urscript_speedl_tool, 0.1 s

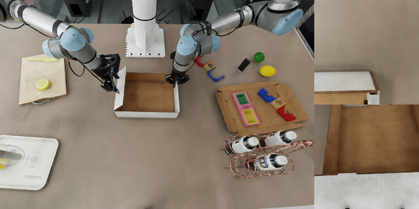R -174 696 448, 34 94 0, -4 1 -100, 75. L 146 764 494, 1 100 0, 100 -1 2, 10. Camera 799, 5 90 43, 100 -5 0

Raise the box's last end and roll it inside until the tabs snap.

speedl(in_tool([0.010, -0.015, 0.033, -0.10, -0.35, 0.99]), a=5) # right
rq_move(38) # right
speedl(in_tool([0.000, 0.000, 0.000, 0.00, 0.00, 0.00]), a=5) # left
rq_move(255) # left
